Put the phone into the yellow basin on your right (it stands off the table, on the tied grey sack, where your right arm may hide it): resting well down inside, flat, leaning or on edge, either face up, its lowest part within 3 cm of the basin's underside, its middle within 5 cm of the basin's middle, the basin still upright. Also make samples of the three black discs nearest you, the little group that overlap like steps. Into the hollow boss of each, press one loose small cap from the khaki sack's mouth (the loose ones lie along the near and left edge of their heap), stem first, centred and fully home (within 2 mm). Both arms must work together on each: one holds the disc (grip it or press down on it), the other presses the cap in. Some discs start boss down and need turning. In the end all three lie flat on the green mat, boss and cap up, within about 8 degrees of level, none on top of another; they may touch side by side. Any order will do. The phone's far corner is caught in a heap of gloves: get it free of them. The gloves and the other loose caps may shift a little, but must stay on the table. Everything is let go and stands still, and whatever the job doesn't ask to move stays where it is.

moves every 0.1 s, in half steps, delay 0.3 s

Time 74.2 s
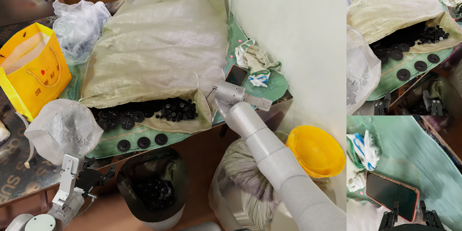C561 R558713395525579557467562428039e572656285 L443689310527550582595500468062e394640185

R498514500
R500514500
R498512500
R500500500500500500500
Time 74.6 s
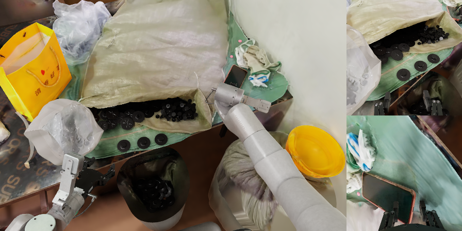C561 R558715395525579557467562428039e570657284 L443689310527550582595500468062e394640185

R500500500
hold
hold
hold
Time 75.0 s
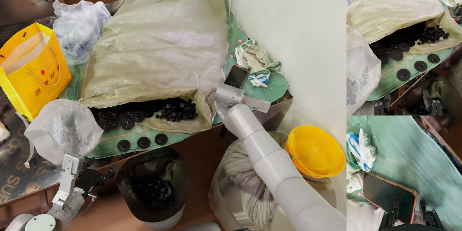C561 R557715396525578557467562429039e569657284 L443689310527550582595500468062e394640185

R499500506503500496500
R498498512505502495500
R500498512
R504498511
R506500511
